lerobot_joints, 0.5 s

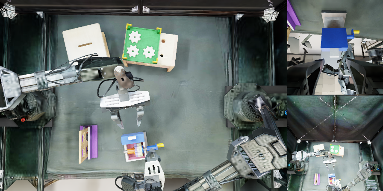R joints 35 31 -21 -26 93 30, -189 -49 127, 49 7 -87, -86 -13 -50, 39. L joints 14 14 -1 -49 84 -78, -62 34 224, -74 -13 -66, 17 -99 1, 45. Camera -2 2 884, 6 -2 -100, 0 -100 2
{"right_j1.pos": 35.5, "right_j2.pos": 31.2, "right_j3.pos": -20.8, "right_j4.pos": -26.2, "right_j5.pos": 93.2, "right_j6.pos": 29.8, "right_grip.pos": 61, "left_j1.pos": 14.5, "left_j2.pos": 14.3, "left_j3.pos": -1.4, "left_j4.pos": -48.7, "left_j5.pos": 84.0, "left_j6.pos": -77.8, "left_grip.pos": 72}

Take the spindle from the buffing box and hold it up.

{"right_j1.pos": 34.4, "right_j2.pos": 31.0, "right_j3.pos": -16.9, "right_j4.pos": -26.4, "right_j5.pos": 89.8, "right_j6.pos": 30.7, "right_grip.pos": 62, "left_j1.pos": 14.5, "left_j2.pos": 14.3, "left_j3.pos": -1.4, "left_j4.pos": -48.7, "left_j5.pos": 84.0, "left_j6.pos": -77.9, "left_grip.pos": 72}
